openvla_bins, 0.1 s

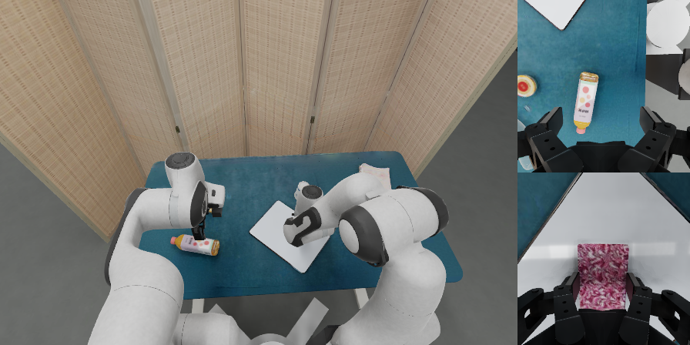R 181 268 1180, 0 62 79, 0 79 -62, 50. L -182 174 892, 1 62 78, 1 78 -62, 85. Camera 1112, 0 -62 -78

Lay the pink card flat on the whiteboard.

128 128 129 128 128 128 31 128 128 128 128 128 128 255
